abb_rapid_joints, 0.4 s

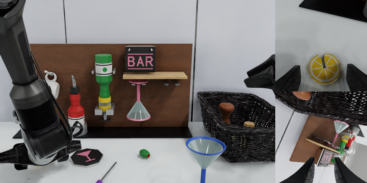R joints -17 105 -63 84 56 34, 451 -250 200, 61 68 -41, -79 49 -37, 27. L joints -29 124 -45 -63 -47 20, 413 246 25, 75 33 -57, 39 -92 -2, 59. Camera -185 29 355, 96 -2 -28, -2 -100 0
T_ROB_R: MoveAbsJ [-16.7,104.9,-63.1,84.4,55.6,33.7], vmax, fine, tool0;
T_ROB_R: g_MoveTo 26.7;
T_ROB_L: MoveAbsJ [-29.4,123.5,-45.2,-63.0,-47.4,20.0], vmax, fine, tool0;
T_ROB_L: g_MoveTo 58.8;

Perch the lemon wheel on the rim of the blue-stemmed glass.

T_ROB_R: g_MoveTo 27.5;
T_ROB_L: MoveAbsJ [-27.1,126.4,-47.9,-60.2,-46.3,18.6], vmax, fine, tool0;
T_ROB_L: g_MoveTo 57.7;
